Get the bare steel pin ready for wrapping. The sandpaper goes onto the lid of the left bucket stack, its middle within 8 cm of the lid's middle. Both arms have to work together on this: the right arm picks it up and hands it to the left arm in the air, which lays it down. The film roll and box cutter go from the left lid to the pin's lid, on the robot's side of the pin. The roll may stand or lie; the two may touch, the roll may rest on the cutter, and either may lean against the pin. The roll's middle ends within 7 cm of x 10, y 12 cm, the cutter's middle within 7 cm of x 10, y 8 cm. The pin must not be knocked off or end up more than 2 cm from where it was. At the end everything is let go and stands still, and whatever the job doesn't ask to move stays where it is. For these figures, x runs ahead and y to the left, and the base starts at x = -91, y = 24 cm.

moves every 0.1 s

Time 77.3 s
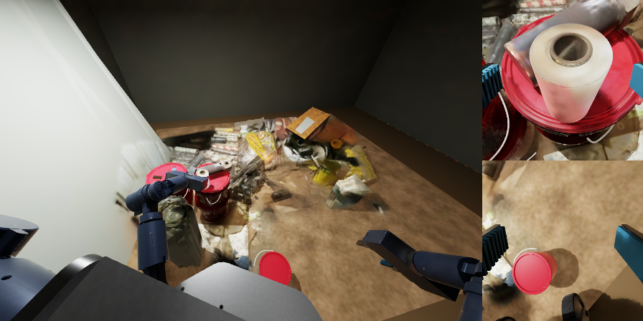C543 R607646293509590542571524434074e640619225 L447649384516562577596509473084e443631264 E518542

L488480489497513513500e479509525
L487491504496518517500e470510542
L484492510496519518500
L486491510496519518500
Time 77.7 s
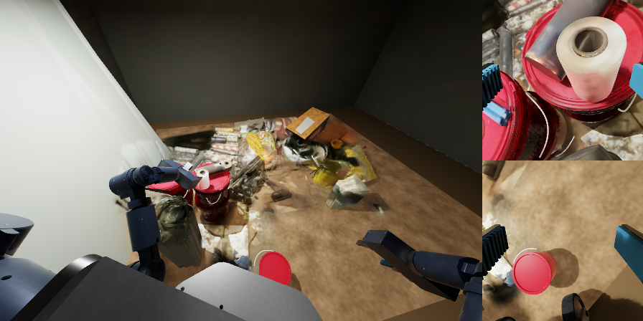C543 R607646293509590542571524434074e640619225 L441644385519571568579530447084e433634279 E518542

L486492509496519519500
L485492510496519519500
L485492510495519519500
L485491509496518518500
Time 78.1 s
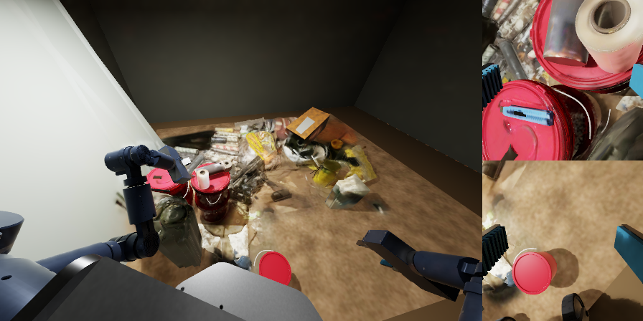C543 R607646293509590542571524434074e640619225 L435641389516580558548545425084e423630297 E518542

L484493510496518518500
L484496510496519519500
L483499511496519519491
L483503511495519518491
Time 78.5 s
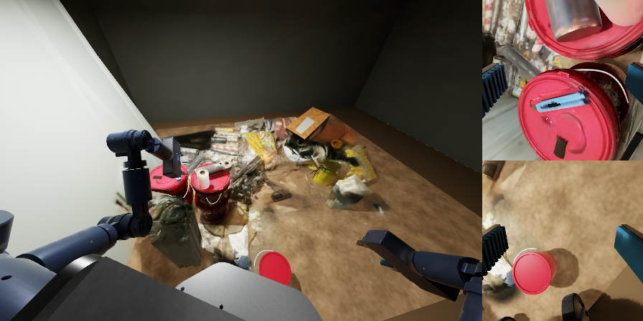C543 R607646293509590542571524434074e640619225 L428641393508587549509548413077e415625309 E518542

L482507511496519518483e488489516
L481510512496518519483e489492512
L481513513496518519485
L480514514496519518489
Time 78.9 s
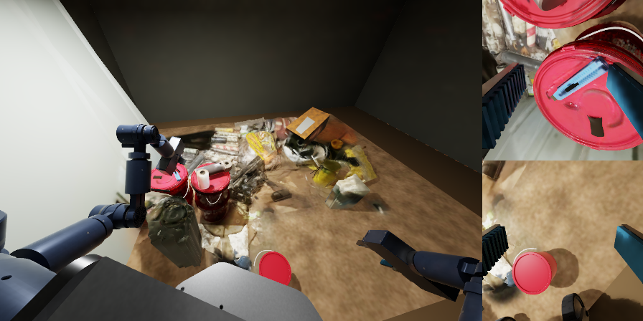C543 R607646293509590542571524434074e640619225 L420647398495590543469539413052e409621315 E518542

L480516513495519518500
L480515513496519519500
L480515513496518519500
L480515512496518519500
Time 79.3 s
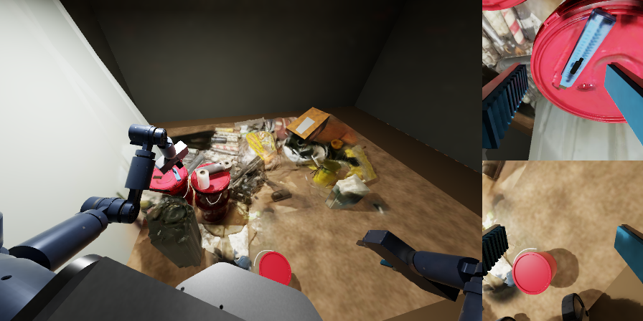C543 R607646293509590542571524434074e640619225 L413653403484590540439523424050e404620318 E518542

L481514512496518518500
L482514512496518517500
L486511510497514513500
L490508507498509509500
